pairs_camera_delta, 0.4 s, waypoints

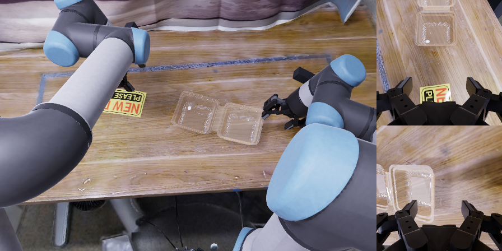R 260 -14 998, -35 38 86, 90 40 19, 70. L -150 -141 985, 43 55 72, -29 84 -47, 85. Camera 965, -1 -49 -87

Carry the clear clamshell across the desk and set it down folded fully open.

R: position x=-14 y=-3 z=+1 rotation rx=+0.5 ry=+0.0 rz=+0.1 grip=+14 | L: position x=+0 y=+0 z=+0 rotation rx=+0.1 ry=+0.0 rz=+0.0 grip=-1
